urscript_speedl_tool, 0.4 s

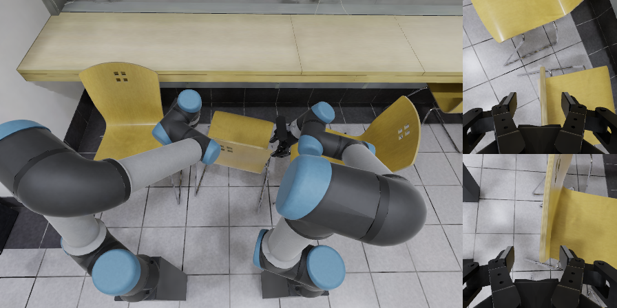R 193 875 561, -43 90 9, -1 -10 99, 56. L -171 861 636, -17 94 29, 39 -20 90, 56. Camera 988, 1 86 52, 100 -2 0

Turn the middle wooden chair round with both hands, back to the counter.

speedl(in_tool([0.001, 0.004, 0.070, -0.08, -0.13, 0.05]), a=5) # right
rq_move(86) # right
speedl(in_tool([0.001, 0.012, 0.078, -0.03, -0.10, 0.04]), a=5) # left
rq_move(86) # left
